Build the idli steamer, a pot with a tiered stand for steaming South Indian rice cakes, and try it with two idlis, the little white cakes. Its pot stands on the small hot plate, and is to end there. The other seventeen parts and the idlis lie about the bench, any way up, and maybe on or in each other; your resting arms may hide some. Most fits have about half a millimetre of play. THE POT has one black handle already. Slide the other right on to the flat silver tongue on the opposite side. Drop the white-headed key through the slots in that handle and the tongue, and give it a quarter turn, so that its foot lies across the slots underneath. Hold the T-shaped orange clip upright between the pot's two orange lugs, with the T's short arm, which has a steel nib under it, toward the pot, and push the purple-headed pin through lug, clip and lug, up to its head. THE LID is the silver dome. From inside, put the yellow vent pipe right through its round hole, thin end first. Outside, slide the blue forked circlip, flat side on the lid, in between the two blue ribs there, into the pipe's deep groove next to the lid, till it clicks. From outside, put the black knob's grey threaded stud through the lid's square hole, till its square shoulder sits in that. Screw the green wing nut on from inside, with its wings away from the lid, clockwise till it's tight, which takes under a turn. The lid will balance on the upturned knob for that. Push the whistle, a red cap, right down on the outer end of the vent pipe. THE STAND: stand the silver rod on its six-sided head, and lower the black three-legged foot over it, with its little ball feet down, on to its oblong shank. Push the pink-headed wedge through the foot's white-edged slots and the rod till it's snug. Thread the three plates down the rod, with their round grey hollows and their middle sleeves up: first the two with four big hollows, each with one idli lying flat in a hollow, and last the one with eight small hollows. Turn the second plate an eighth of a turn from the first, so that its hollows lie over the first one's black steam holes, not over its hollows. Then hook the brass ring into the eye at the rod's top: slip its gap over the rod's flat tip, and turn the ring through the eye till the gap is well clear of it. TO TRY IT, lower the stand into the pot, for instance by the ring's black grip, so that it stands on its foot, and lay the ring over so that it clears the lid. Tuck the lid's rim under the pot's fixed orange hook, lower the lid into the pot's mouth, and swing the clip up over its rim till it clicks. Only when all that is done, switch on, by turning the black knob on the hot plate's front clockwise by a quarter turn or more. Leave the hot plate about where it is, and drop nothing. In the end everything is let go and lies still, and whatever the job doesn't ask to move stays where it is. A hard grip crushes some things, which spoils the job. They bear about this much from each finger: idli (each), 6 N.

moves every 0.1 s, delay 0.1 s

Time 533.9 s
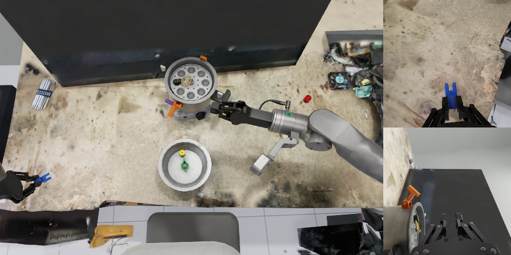C570 R510654320403500525500400501016e621622247 L390698283560571537552500415014e376618189

hold
R498498501e500500500
R495495504499502500500e499499502
R491493509498504501500e498497505
R487489513498505502500e495496509
R483489516497506501500e494495512
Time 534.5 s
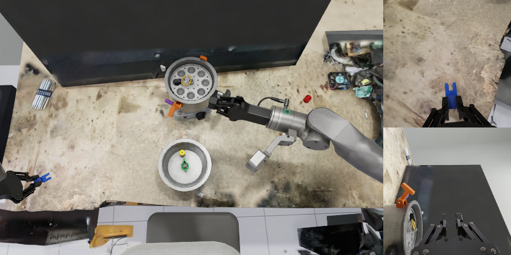C570 R508651324405499531502400503016e620621248 L390698283560571537552500415014e376618189

R480488518495507501500e492493513
R478488518493508501500e490491515
R476492518491509500500e489490516
R475497516489509498500e487489517
R475502512486508497500e486487518
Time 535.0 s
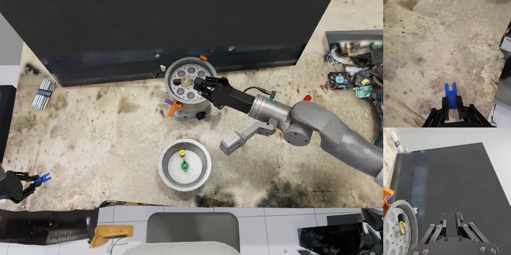C570 R498647335412505547504402518016e615616255 L390698283560571537552500415014e376618189

R475507507484508496500e485485517
R475516501481508494500e483484517
R476524492479507492500e482483517
R479530483478506489500e481482515
R483535474476505487500e481481514
